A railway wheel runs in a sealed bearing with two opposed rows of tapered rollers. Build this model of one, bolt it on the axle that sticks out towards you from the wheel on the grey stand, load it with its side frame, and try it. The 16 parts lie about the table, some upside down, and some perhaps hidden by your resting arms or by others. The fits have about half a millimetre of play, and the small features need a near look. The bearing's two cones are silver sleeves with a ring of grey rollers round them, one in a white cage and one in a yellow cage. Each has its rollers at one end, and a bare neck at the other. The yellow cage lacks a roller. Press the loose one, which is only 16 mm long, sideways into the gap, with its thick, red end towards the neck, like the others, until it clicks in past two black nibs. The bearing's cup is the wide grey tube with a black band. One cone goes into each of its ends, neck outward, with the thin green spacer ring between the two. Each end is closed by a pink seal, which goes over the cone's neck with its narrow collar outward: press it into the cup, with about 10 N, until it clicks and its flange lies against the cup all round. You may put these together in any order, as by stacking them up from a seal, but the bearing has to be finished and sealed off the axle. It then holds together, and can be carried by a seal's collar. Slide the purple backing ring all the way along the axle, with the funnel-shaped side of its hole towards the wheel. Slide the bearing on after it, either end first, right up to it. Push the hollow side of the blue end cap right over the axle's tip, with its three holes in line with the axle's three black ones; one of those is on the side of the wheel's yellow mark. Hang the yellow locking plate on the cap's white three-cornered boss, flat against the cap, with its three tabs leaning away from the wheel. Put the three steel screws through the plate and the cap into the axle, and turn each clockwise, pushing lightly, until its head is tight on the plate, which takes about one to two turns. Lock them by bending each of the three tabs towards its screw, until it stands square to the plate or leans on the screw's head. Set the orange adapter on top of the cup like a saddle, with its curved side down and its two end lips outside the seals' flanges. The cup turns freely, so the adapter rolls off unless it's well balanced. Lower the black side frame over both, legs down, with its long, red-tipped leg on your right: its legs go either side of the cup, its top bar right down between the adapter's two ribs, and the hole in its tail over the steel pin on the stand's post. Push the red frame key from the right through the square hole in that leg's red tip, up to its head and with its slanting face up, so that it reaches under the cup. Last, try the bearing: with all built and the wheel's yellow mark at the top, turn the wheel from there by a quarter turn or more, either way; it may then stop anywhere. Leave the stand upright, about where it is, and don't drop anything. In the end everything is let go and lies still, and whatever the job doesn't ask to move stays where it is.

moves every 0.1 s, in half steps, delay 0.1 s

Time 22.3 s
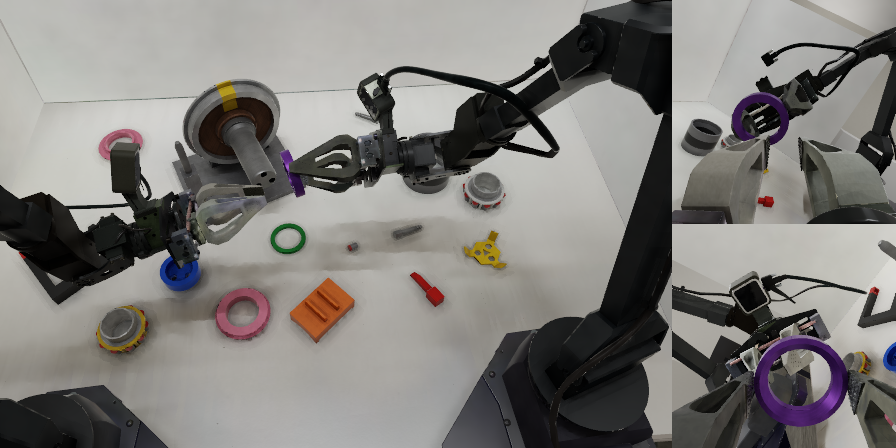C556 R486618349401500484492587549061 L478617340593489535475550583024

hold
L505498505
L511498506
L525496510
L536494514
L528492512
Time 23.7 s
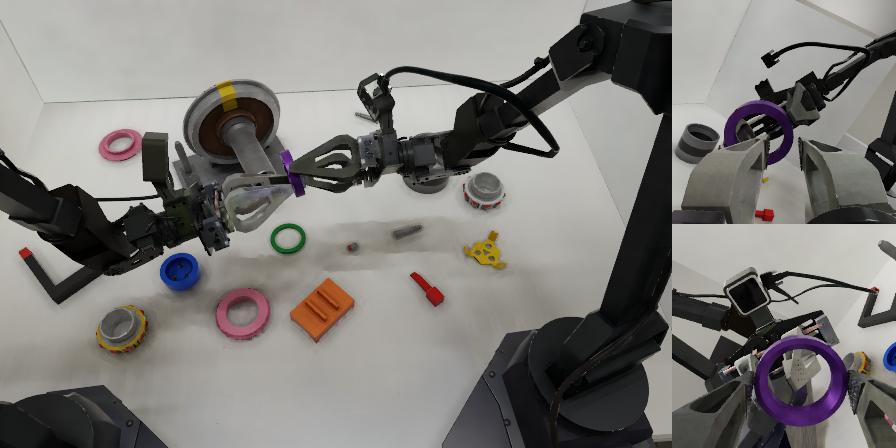C556 R486618349401500484492587549061 L487616344593488536475551582024

L517494507
L515494506
L515494506
L511494506
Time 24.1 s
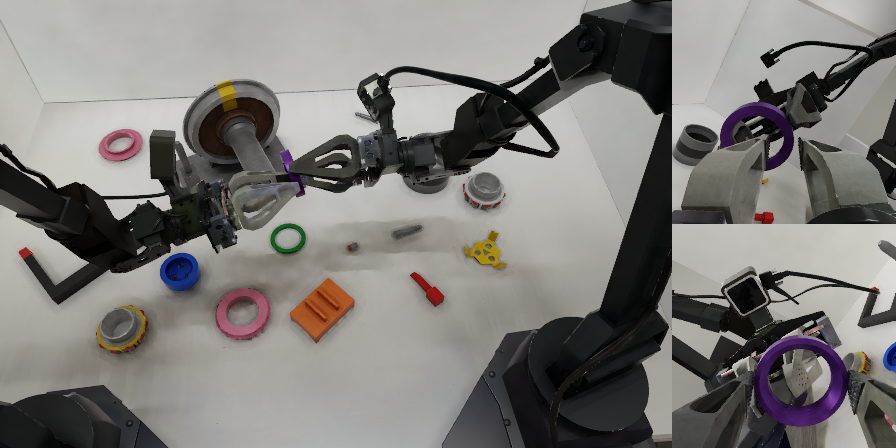C556 R486618349401500484492587549061 L488616345593488536474551582024

L509494505
L507494505
L507494505
L508494503
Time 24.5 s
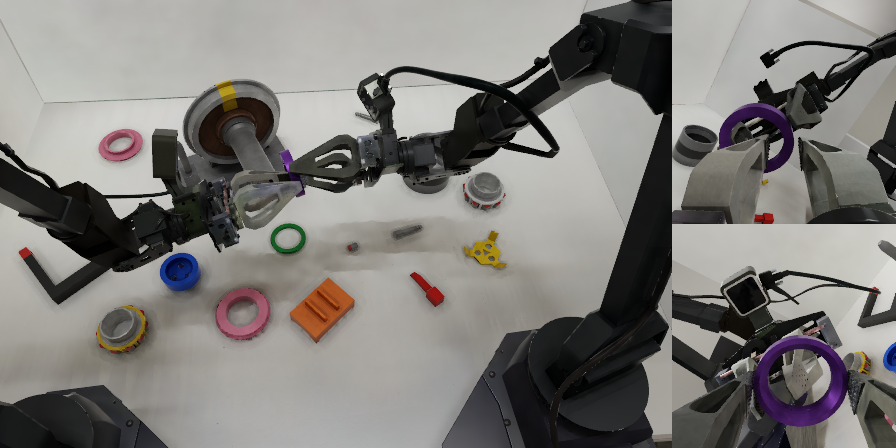C556 R486618349401500484492587549061 L489616345593488536475551582024

L506496501
L504496501
hold
hold
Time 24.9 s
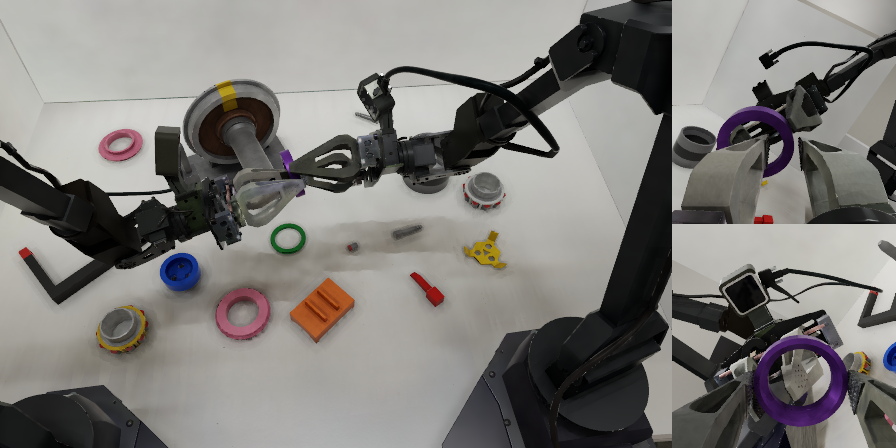C556 R486618349401500484492587549061 L490615345593488535475551583024

hold
hold
L498498502502498500476
L500500500502500500476
L498500502500498500489
